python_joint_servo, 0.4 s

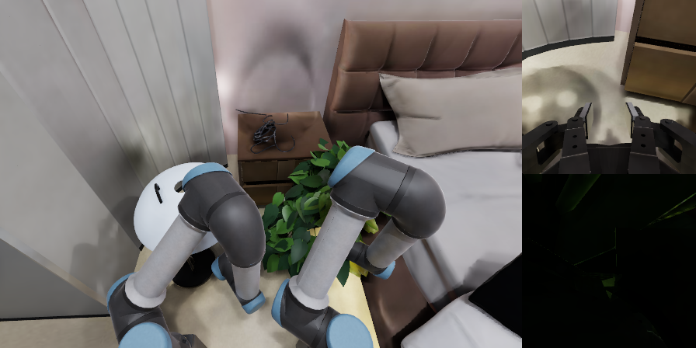R joints -217 -57 139 -206 -74 -12, 520 -395 236, 59 -11 -80, -32 -94 -11, 36. L joints -237 -44 135 -207 -41 -62, 519 41 217, 79 17 -58, 26 -96 7, 36. Camera -105 -23 1187, 68 -3 -73, -4 -100 0
right.servo_j([-3.796, -0.990, 2.427, -3.599, -1.299, -0.208])
right.gripper.move(0.036)
left.servo_j([-4.140, -0.776, 2.364, -3.613, -0.709, -1.081])
left.gripper.move(0.036)

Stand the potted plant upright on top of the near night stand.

left.servo_j([-4.070, -0.768, 2.056, -3.488, -1.097, -0.671])
left.gripper.move(0.035)
